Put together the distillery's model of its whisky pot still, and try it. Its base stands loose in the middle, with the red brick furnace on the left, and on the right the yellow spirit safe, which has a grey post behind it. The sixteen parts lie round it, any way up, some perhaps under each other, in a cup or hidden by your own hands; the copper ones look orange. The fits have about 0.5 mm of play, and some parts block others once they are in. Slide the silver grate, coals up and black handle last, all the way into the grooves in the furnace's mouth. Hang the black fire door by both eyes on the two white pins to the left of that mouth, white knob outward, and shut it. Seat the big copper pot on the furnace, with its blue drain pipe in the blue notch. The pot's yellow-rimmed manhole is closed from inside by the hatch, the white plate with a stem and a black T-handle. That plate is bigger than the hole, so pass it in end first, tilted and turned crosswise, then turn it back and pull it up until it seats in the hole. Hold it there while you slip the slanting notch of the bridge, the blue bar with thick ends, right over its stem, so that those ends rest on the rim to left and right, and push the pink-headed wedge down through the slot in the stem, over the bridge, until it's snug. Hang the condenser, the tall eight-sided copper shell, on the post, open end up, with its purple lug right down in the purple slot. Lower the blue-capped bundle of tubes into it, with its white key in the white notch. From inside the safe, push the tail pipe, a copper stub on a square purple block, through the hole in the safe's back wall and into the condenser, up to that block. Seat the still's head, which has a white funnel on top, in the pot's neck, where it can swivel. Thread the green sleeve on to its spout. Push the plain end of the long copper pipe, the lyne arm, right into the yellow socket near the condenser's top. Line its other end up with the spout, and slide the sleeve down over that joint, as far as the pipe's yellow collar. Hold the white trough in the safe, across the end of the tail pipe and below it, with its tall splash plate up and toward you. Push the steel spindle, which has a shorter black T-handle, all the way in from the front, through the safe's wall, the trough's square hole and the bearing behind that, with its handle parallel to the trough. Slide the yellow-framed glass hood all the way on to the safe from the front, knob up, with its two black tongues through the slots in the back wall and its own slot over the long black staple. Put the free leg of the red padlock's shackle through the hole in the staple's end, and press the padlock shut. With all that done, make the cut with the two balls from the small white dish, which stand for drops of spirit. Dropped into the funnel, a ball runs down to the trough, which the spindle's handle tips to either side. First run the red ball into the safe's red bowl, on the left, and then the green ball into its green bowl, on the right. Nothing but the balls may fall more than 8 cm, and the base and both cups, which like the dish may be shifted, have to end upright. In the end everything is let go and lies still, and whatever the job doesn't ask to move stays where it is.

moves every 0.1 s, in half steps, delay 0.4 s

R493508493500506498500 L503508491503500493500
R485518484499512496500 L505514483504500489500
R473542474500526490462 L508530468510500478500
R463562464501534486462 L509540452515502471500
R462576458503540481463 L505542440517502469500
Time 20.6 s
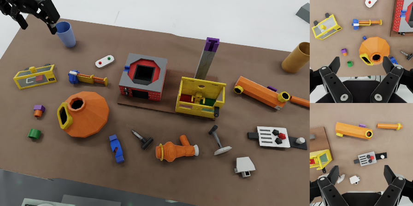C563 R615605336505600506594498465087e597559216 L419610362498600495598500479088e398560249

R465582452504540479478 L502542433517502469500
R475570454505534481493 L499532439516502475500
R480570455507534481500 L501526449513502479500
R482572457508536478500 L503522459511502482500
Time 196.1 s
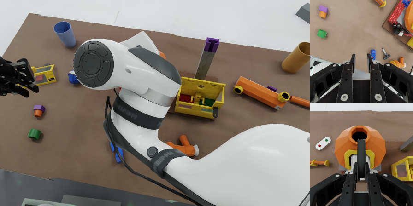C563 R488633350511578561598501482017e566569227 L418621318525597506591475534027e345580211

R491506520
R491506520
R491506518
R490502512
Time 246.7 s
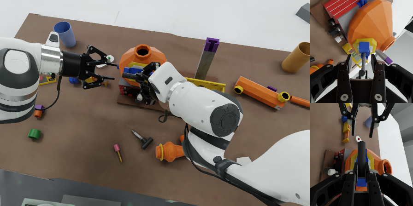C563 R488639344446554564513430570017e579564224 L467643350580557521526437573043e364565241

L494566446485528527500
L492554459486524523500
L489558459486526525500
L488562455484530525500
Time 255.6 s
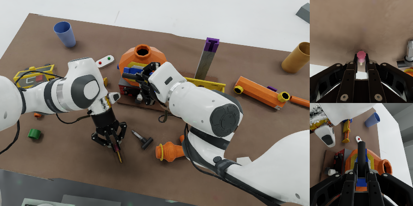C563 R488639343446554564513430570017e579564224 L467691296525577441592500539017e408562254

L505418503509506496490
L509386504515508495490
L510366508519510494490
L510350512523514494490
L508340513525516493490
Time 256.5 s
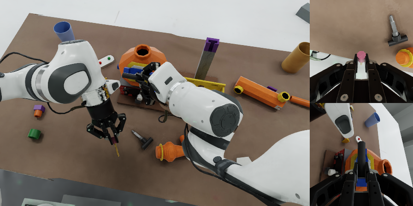C563 R488639343446554564513430570017e579564224 L468670299521585451595495532017e388560247

L516374566524520508490
L527386580524522510490
L530414588520520511490
L537442593518522511490
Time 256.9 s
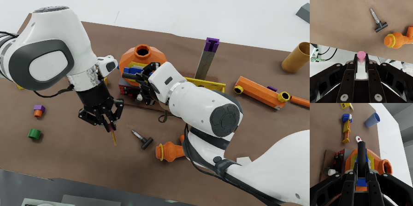C563 R488639343446554564513430570017e579564224 L469646303521591463597487522017e376562241

L543464594515524514490
L537488570509520515490
L538496574509520515490
L537498581509520515490
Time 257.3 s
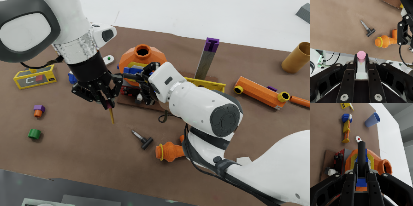C563 R488639343446554564513430570017e579564224 L471627313519595476598484514017e377561240

L539494591511522514490
L531498572506518513490
L534500575508518513490
L539502578511520514490
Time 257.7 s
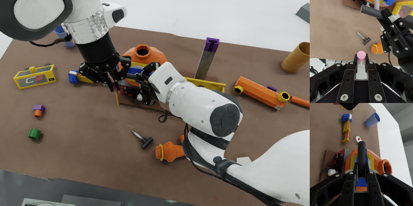C563 R488639343446554564513430570017e579564224 L475622323516597483599485507017e387560244

L540502584511520514490
L543506594513522514490
L547512599513522516490
L541518582509520515490
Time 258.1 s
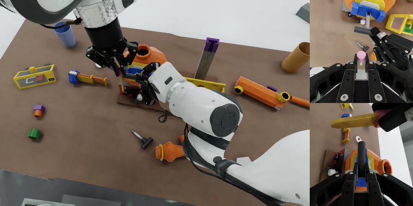C563 R488639343446554564513430570017e579564224 L478619334513598489599487501017e396560247

L543534578509520515490
L540548574508520513490
L537562567508520511490
L531570559508518511490
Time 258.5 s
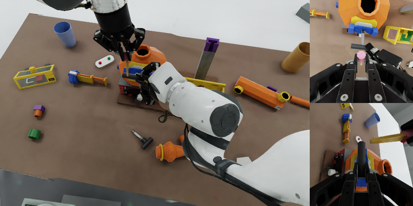C563 R488639343446554564513430570017e579564224 L481617344511599496599489495017e404561250

L526564542504516509490
L520562533502514510490
L515558528501514508490
L513558524501514508490
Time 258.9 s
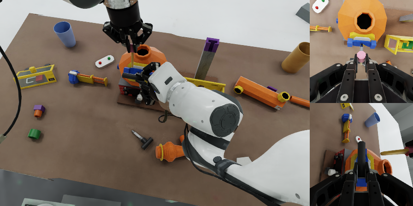C563 R488639343446554564513430570017e579564224 L485620355506600504599494488017e413563254

L509552519499512508490
L507550517499512508490
L507550517499510508490
L507552517499510508490
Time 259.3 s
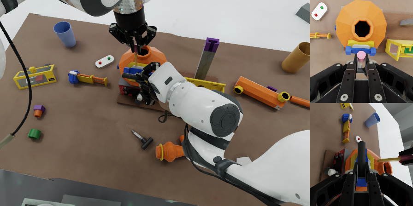C563 R488639343446554564513430570017e579564224 L487624359505600507599496485017e416565255

L507552517497510509490
L505552517497510509490
L508550519497510509490e528516521
L507546517497510509490
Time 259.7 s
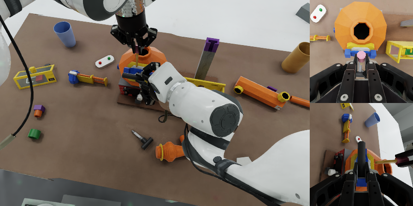C563 R488639343446554564513430570017e579564224 L488627360505600508599496484017e417565256

L506542513497510509490
L506540511497510509490
L508538509497510509490
L510538508497510507490
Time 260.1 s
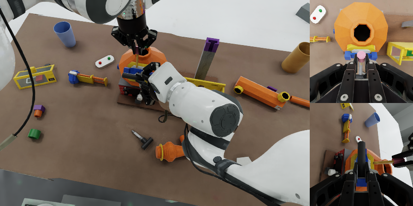C563 R488639343446554564513430570017e579564224 L488629361505600508599497484017e417565256

L510538508497508507490
L508534509497506507490
L507524507497504505490
L505510505
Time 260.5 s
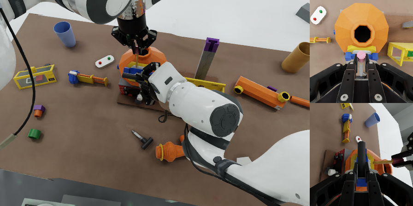C563 R488639343446554564513430570017e579564224 L488630362504600508599497483017e418565257

L505498505
L504490501
L503490495
L503494493
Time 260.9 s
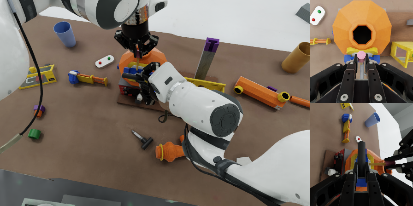C563 R488639343446554564513430570017e579564224 L488635362501600507598501480017e420566258

L501498492
L499502492
L497502494
L497502496
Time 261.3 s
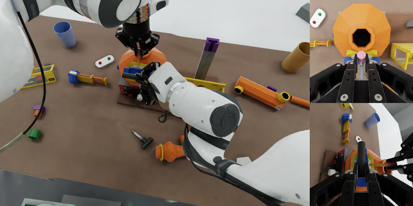C563 R488639343446554564513430570017e579564224 L489634364501600508598501480017e421567259

hold
hold
hold
L500504498
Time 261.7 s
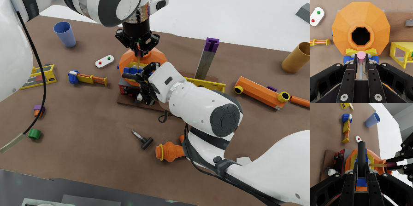C563 R488639343446554564513430570017e579564224 L489634363501600507598500480017e421567259

L500508498
L498512498
L498518498
L500518498500498498490
L500518500
L502514502
L503510504
L503506506
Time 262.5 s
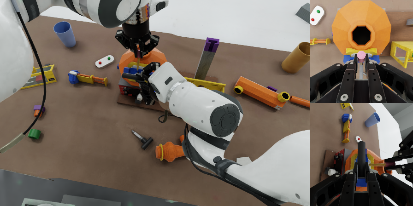C563 R488639343446554564513430570017e579564224 L489635362501600506598500480017e421567259

L503504506
L503504504
hold
hold
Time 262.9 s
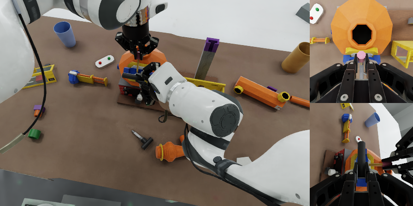C563 R488639343446554564513430570017e579564224 L488636362501600505598500480017e421567259

hold
L499498496
L499498496
L499498496
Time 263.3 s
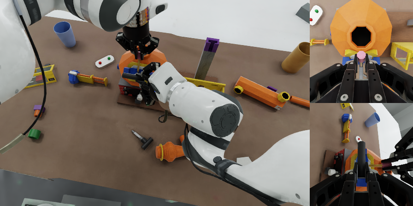C563 R488639343446554564513430570017e579564224 L489637363502600506598500480017e421567259

L499498496
L499498496
L499498496
L499498496
L499498496
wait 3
L500504498
L499506496
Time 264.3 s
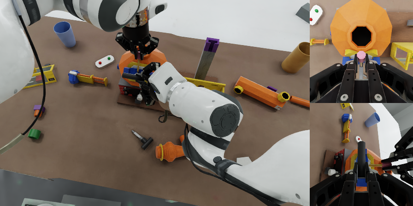C563 R488639343446554564513430570017e579564224 L489637363502600506598499481017e421567259

L497508494
L497508492
L494508491
L496510489
